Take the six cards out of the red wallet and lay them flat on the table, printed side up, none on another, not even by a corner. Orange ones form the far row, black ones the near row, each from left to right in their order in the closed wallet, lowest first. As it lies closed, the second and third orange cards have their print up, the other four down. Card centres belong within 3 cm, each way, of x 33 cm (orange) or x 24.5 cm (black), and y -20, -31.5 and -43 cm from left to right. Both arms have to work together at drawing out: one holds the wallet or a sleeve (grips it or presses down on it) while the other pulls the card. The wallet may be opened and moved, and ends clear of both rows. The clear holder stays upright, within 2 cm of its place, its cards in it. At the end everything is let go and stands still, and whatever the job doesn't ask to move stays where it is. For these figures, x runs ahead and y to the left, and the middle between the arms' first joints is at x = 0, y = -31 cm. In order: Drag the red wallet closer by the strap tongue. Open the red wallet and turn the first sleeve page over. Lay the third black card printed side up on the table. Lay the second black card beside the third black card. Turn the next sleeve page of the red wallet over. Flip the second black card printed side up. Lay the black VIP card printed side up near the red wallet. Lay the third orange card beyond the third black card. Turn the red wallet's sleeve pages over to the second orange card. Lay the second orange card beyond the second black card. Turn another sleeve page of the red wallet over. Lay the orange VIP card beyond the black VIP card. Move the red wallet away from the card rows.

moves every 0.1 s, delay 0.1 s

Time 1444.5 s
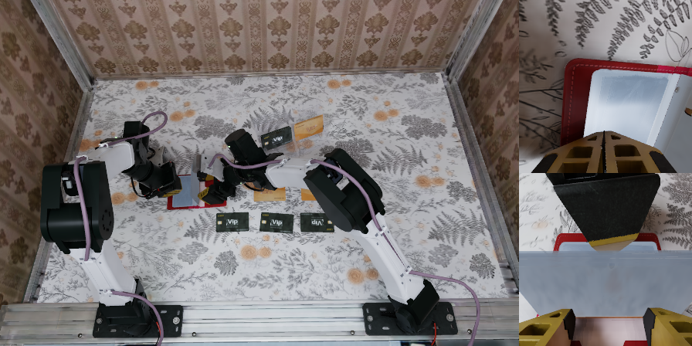C560 R453735375414551496496501600047 L439737375537592511589461524000

hold
R499498501
R499498501
R499498501
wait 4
R499499500
R498499500
R497500500
R496500500
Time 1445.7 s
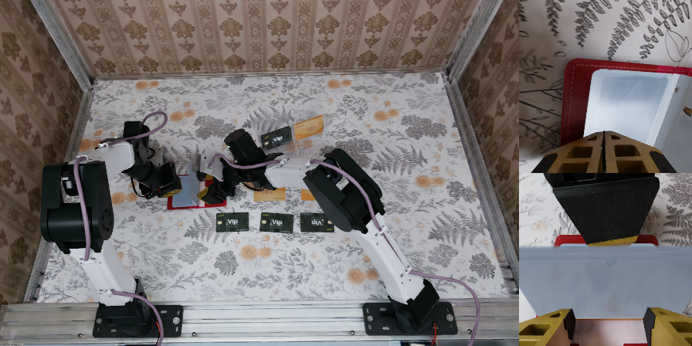C560 R453735375414550497496500600047 L439737375537592511589461524000

R497500499
R498500499
hold
hold
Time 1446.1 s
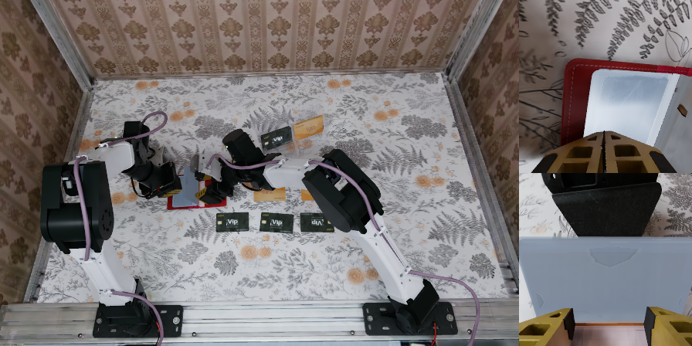C560 R451734375414550497496500600047 L439737375537592511589461524000

hold
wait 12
R502500500500500500540 L497497500500500500500
R505500500500500500540 L494493500500500499500
R507500500500500500528 L492487500501500497500
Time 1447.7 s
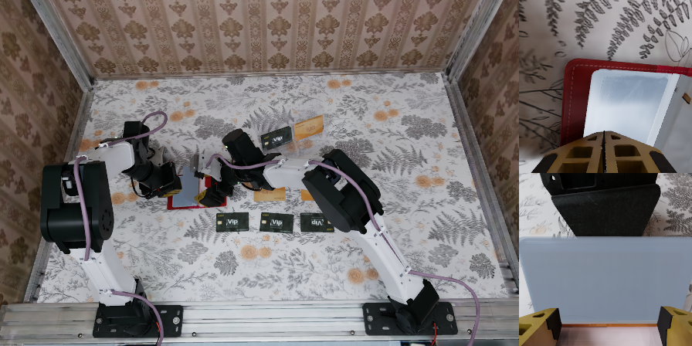C560 R451734375414550497496500600076 L439737375538592511589461524000

R510500500500500500507 L490481500502499496500
R513500500 L490471500502499494500
R515499498 L494460500503500491500
R517496499 L500451501504501490500
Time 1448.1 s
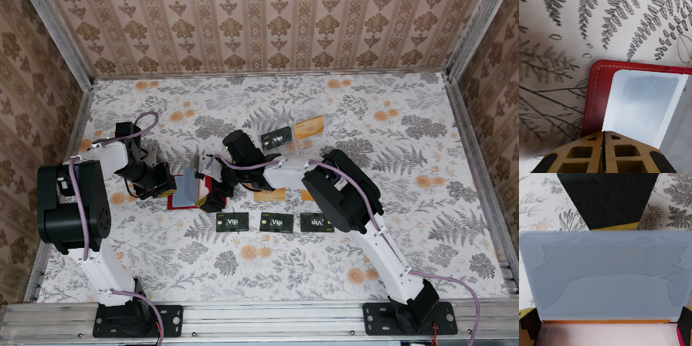C560 R452736375414551496496501600092 L435736375540591511587459525000

R518490502 L503446500505502489500
R517489502 L510446499505502490500
R516489501 L515447498505501491500
R512489500 L523456498504501494500
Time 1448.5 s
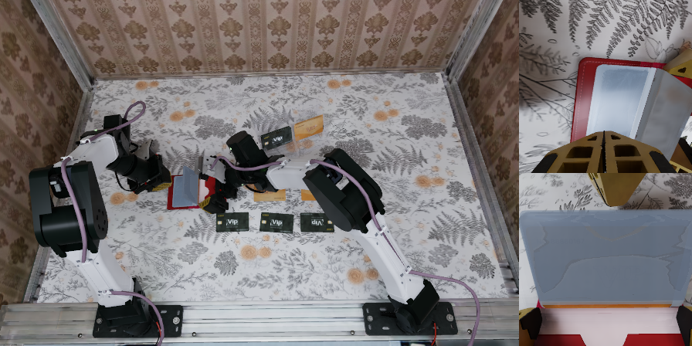C560 R454737375414551497497501600092 L435728376547588512584452524000

R511489498 L527463498504500497500
R511489498 L526469498503500498500
R511489498 L522472499503498499500
R510489498 L516474501503497499500
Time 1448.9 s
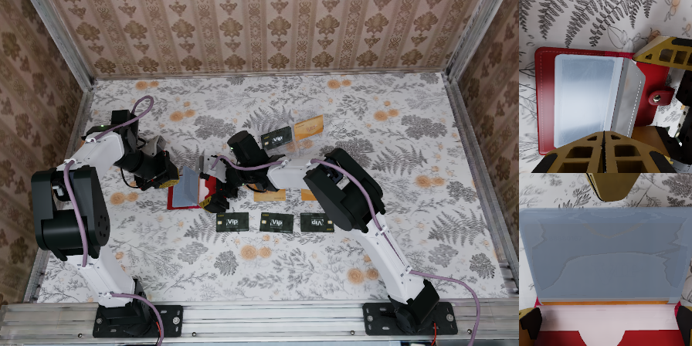C560 R454737375414551497497501600092 L441725375549587511584450521000

R510489498 L514476502503496500500
R511489498 L513476503504497501500
R510489498 L510477504505497501500
R510489498 L508480505505497502500
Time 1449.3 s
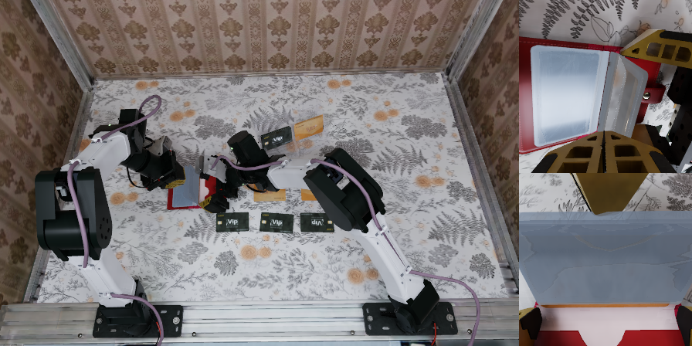C560 R454737375414551497497501600092 L445724375549587509584450523000

R510489498 L505483505505497504500
R510489498 L504485505505497505500
R510489498 L503485506505498504500
R508489499 L501485505505497503500
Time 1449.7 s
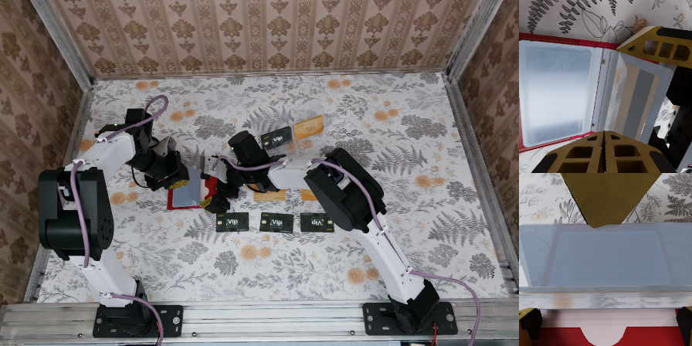C560 R455737375414551497497501600092 L448724374548588508585452523000

R505490499 L499484506505497502500
R501491498 L499484505505497502500
R499494497 L500484505505498502500
R499498497 L500484505505498502500
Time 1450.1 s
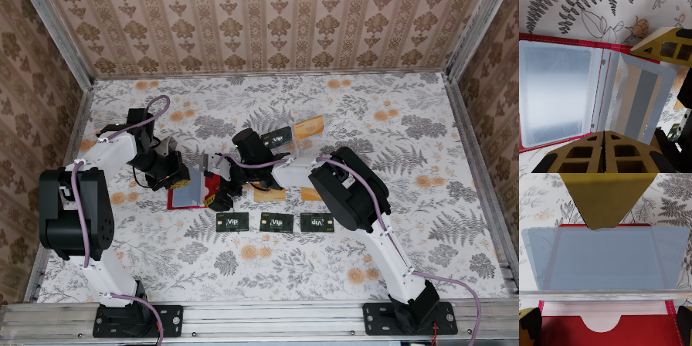C560 R457734376414550497497500600092 L448725374547588508585453524000

R499498497 L500484505505498502500
R499498497 L500484505505498501500
R499498497 L500484505505498501500
R499498497 L500484505505498501500
R499498497 L500484505505498501500
R499498498 L500484505505498501500
R499498498 L500484505505498501500
R499498499 L500485505505499501500
R499498499 L500489504504499501500
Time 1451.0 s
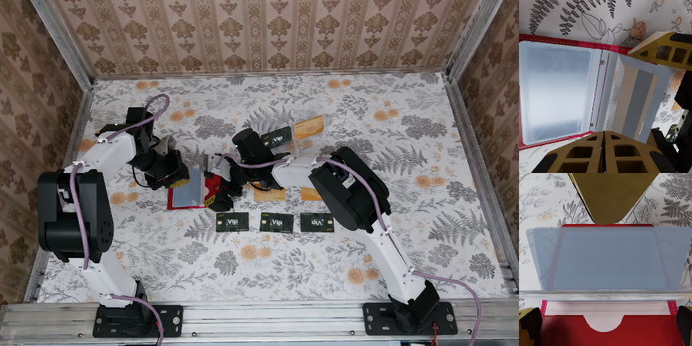C560 R457734375414551497496501600092 L448723375546588510585453524000

R499498499 L500493504
R499498499 L500494504
R499498499 L500494504
R499498499 L500493504
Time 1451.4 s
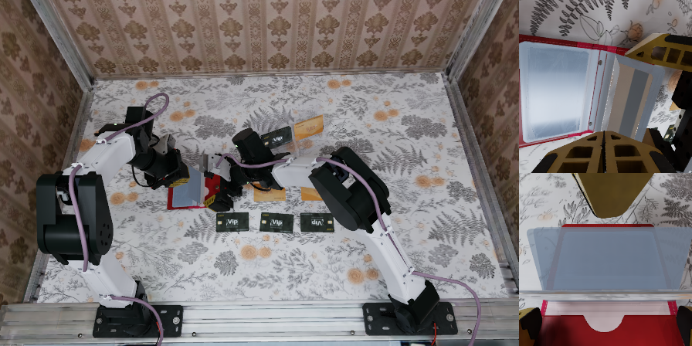C560 R457734375414550496496501600092 L448722375546588511585453524000

L500493504
L501493504
L501493503
L501494504
